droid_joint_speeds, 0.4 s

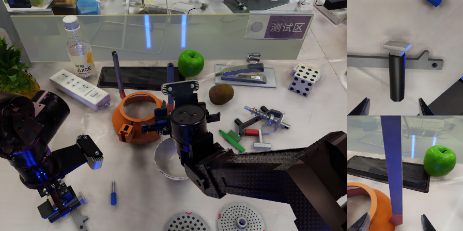R joints 32 128 74 40 21 6, 539 -32 95, 95 19 -25, 19 -98 -2, 46. L joints -18 105 79 -63 -1 36, 319 199 71, -1 0 -100, -81 -59 1, 44. Camera 71 -26 604, 65 -1 -76, -1 -100 0

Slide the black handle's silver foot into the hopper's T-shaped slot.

[-0.01, 0.10, 0.17, -0.07, 0.02, -0.01, 0.47, 0.01, 0.03, -0.11, 0.13, 0.00, 0.01, 0.50]
